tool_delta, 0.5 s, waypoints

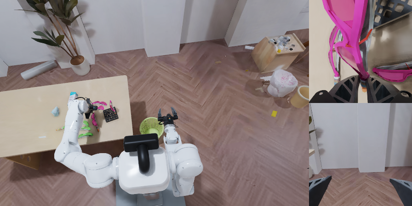R 65 1250 681, -13 13 98, 99 4 12, 85. L -508 1259 687, 2 92 39, 1 39 -92, 10. Camera 1326, -2 86 51, 100 2 0

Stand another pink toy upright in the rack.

L588548464512545459490
